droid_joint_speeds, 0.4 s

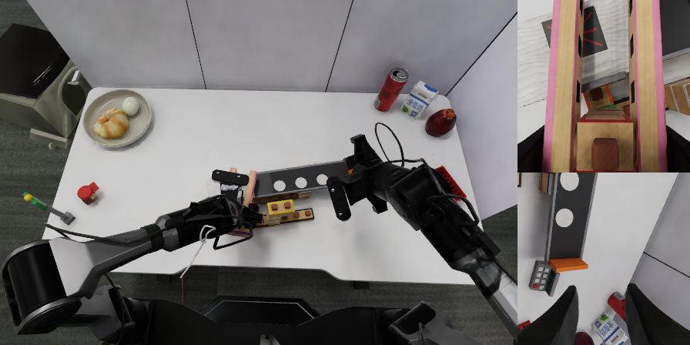R joints 34 71 -66 -15 58 -77, 282 -169 284, 57 14 -81, 73 38 57, 30. L joints -55 89 -56 23 48 -61, 232 75 129, 34 -5 -94, -13 -99 1, 67. Camera 2 0 859, 42 3 -91, 4 -100 -1

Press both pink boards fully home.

[0.00, 0.00, 0.00, 0.00, 0.00, 0.00, 0.70, 0.01, 0.01, -0.02, 0.00, 0.02, 0.00, 0.18]
